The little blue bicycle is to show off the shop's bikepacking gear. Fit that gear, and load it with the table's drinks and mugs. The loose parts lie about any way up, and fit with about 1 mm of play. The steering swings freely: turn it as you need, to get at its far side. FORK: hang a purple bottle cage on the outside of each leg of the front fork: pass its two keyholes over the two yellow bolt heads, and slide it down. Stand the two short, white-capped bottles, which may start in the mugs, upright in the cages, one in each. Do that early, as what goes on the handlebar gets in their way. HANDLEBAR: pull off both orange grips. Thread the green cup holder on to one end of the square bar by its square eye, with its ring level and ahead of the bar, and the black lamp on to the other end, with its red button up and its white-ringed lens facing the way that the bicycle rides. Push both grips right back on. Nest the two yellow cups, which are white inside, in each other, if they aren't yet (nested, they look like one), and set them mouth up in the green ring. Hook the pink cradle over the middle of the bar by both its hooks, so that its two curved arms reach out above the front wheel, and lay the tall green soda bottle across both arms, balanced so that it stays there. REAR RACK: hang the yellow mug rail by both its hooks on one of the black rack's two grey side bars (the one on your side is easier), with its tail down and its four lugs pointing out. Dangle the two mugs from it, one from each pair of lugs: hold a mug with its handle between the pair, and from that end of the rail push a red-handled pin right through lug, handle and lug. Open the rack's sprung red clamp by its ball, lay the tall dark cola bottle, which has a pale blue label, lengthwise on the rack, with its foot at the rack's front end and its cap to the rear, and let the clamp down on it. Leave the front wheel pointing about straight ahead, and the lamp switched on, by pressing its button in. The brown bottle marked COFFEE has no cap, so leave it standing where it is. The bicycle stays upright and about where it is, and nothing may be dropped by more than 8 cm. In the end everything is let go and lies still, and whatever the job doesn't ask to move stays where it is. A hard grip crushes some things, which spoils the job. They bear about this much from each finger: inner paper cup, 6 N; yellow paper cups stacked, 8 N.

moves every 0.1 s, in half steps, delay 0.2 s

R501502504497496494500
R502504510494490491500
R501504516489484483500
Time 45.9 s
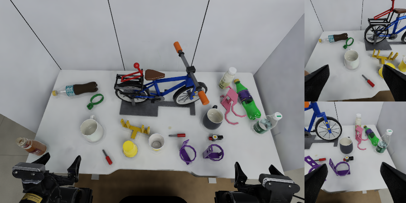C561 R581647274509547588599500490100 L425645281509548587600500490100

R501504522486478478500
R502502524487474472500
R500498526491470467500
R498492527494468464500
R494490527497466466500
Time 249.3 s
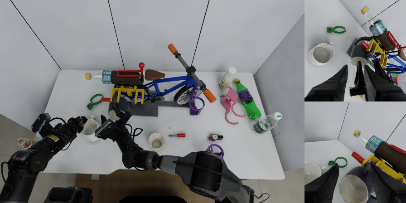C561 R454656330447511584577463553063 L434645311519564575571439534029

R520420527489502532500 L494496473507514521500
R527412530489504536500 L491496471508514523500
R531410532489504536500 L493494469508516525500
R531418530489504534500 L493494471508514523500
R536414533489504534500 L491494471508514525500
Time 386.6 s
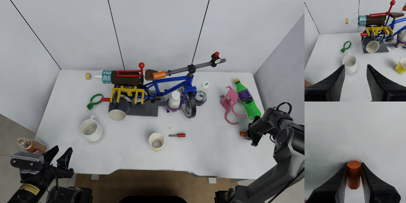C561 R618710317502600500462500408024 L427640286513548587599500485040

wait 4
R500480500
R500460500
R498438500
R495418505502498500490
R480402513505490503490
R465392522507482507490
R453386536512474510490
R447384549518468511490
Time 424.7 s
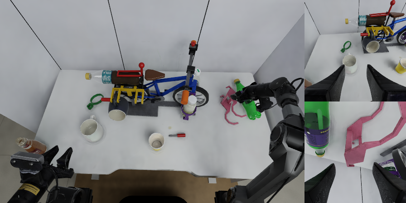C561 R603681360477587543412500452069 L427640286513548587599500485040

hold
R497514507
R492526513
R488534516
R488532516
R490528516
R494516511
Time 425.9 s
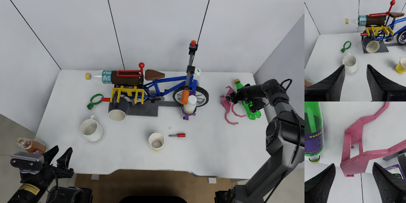C561 R601690363476588542412499453069 L427640286513548587599500485040

R496506513
R500500510
R499494508
R501492508
R501492506
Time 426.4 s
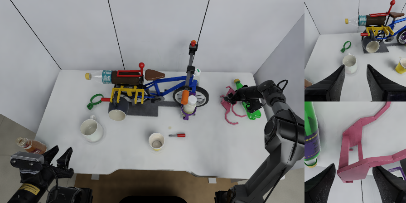C561 R600692364476588542412498453069 L427640286513548587599500485040

R501492506
R501492506
R501494506502500500462
R503496504502500500462
R500498502500500500477
R500500500500500500487
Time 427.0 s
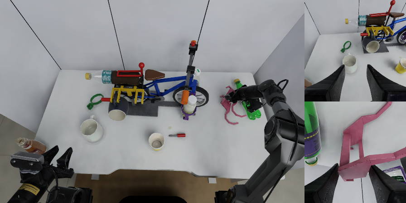C561 R600691365476587543412499453045 L427640286513548587599500485040

R500500500500500500487
R500500500500500500487
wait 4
R500478500
R500456498
R494432499503498495490
R490414498505494493490
R478402499513486482490
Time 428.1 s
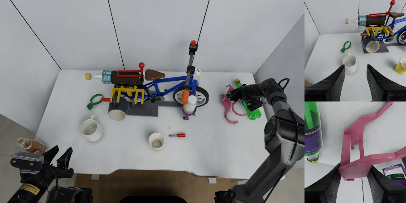C561 R600688366476587543412499453046 L427640286513548587599500485040

R466400501518482475490
R455406499524478470490
R449412496527476467490
R450422490529476467490
R451426487529476465490
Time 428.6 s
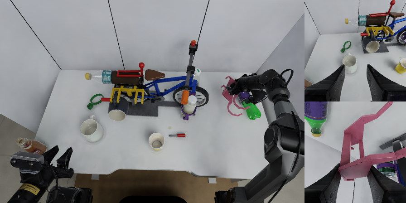C561 R592669367483584551420518443046 L427640286513548587599500485040

R451428483531478465490
R451428481533478464490
R452430477535478466490
R456430477535478466490
R460434476537478466490
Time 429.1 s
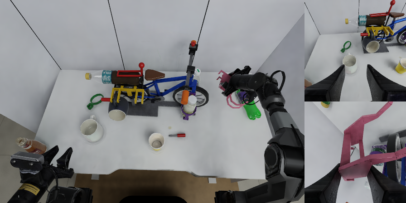C561 R580656364490575566436546438046 L427640286513548587599500485040

R462436476537478466490
R466436477539478466490
R468438479539480466490
R471438482541480465490
R473438484541480465490
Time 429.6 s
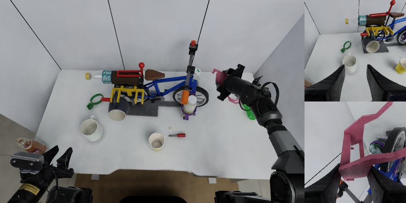C561 R571645359492560580458571443046 L427640286513548587599500485040

R476438488541480465490
R476440490541480465490
R472440490541478465490
R470444491541478463490
R466446489539478464490
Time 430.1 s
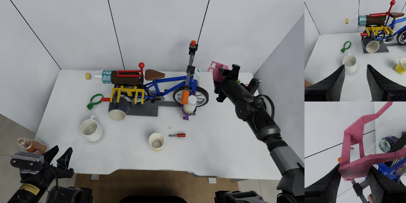C561 R566636357491540591481589459046 L427640286513548587599500485040

R464450489539478466490
R462456488535480468490
R462462488532482471490
R463468486529484475490
R465472485525484480490
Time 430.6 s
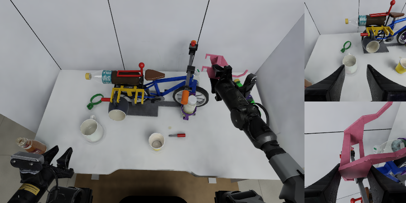C561 R558630356483524596506597477046 L427640286513548587599500485040

R467478485524486484490
R467480485522486484490
R470484487518490487490
R474488488515492490490
R480490491513494492490
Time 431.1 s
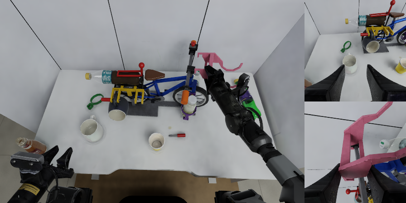C561 R551629354476515596517598489046 L427640286513548587599500485040

R487494496510496496490
R488498498508498497490
R490500500506500497490
R490504502
R490506502
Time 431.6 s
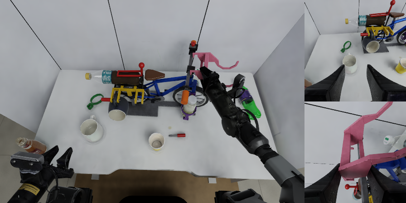C561 R548629353474513596520598492046 L427640286513548587599500485040

R492504501506500497490
R494502501506500497490
hold
hold
R500496500
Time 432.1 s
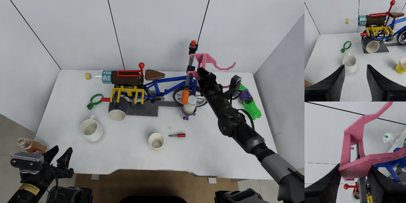C561 R546631354475512596519598492046 L427640286513548587599500485040

R502496500
hold
hold
hold
hold
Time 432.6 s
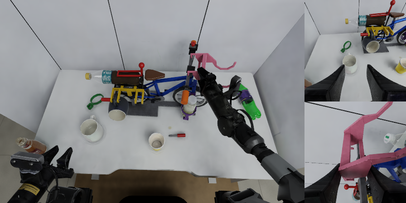C561 R546630354475511596519598494046 L427640286513548587599500485040

hold
hold
hold
R496502501
R494504501
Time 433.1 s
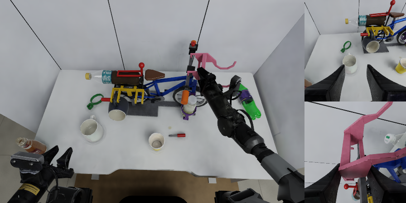C561 R546630354475511596520598494046 L427640286513548587599500485040

R492506501
R490508502
R490510502
R492510501
R492510501
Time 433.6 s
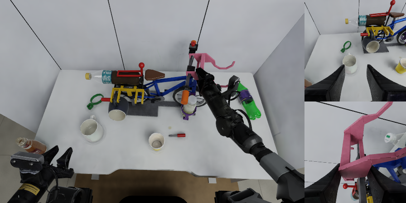C561 R545631354474511596522597495046 L427640286513548587599500485040

R492510501
R496508501
R498506500
R498504500
hold
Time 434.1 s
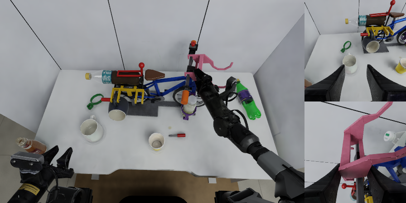C561 R544633354475510596522598495046 L427640286513548587599500485040

hold
hold
R498506500
R498510500
R498512500
R498512500
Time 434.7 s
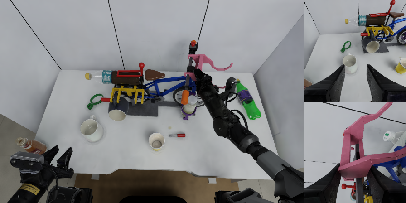C561 R544633354475510596521598495046 L427640286513548587599500485040

R498510498
R500508498500498502490
R500506498501498504490
R500504500501498506490
R500506500501500506490
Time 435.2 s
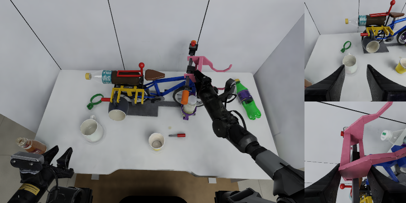C561 R544635354475510596520598495046 L427640286513548587599500485040

R500506500501500506490
R500508500503498508490
R500508500501498508490
R500508498501498508490
R500508500501498506490
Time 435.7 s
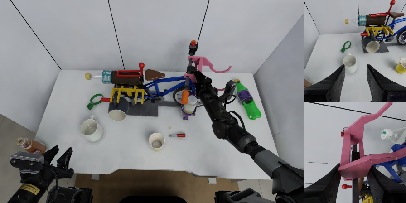C561 R544636354474507596514599497046 L427640286513548587599500485040

R502508500501498506490
R502508500501500506490
R502510500501500506490
R502512500501500506490
R502512500499500508490
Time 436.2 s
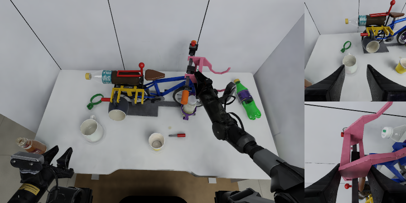C561 R544636354474504596509600498046 L427640286513548587599500485040

R502512500499498506490
R500512500499498506490
R500512498499498506490
R500514498501498506490
R502514498501498506490
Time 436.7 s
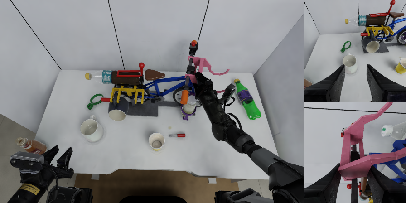C561 R544637354474501596503600500046 L427640286513548587599500485040

R500518500
R502518500499500504490
R502514500
R502508500
R502504500
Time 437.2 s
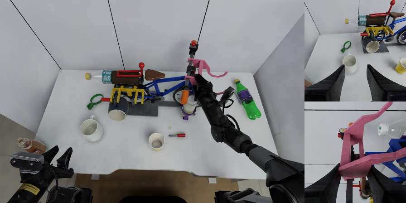C561 R544640354473500596499600500046 L427640286513548587599500485040

R502504500
R502504500
R504504501
R502504500
R502504500
R500504500
hold
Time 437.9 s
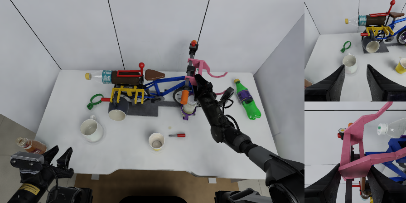C561 R544640354473500596499600500046 L427640286513548587599500485040

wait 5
R500502500500500498515
R500502500500500498515
R500502500500500498510
hold
hold
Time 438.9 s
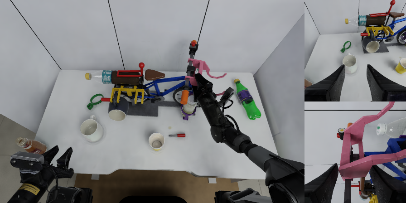C561 R544641354473500596499600500059 L427640286513548587599500485040

hold
R505498481
R509498466
R510494462500500502500
R511488464
R509488468
R508488472
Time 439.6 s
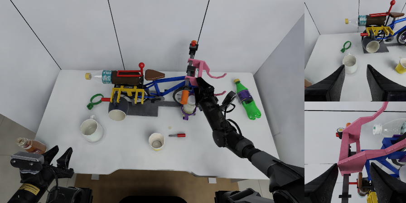C561 R546642349473501596500600499059 L427640286513548587599500485040

R506490477
R505490479
R505490479
R505490479
R505492483
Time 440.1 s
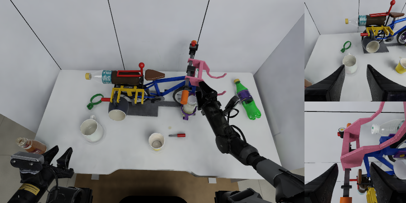C561 R547641344473501596500600499059 L427640286513548587599500485040

R502492490
R501492494
R501490496
R501490496
R501490496
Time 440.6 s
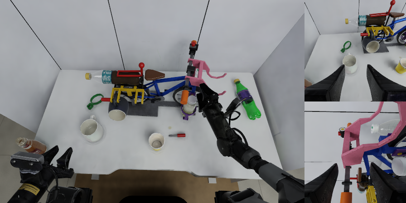C561 R548641343473501596500600499059 L427640286513548587599500485040

R500494498
hold
hold
hold
hold
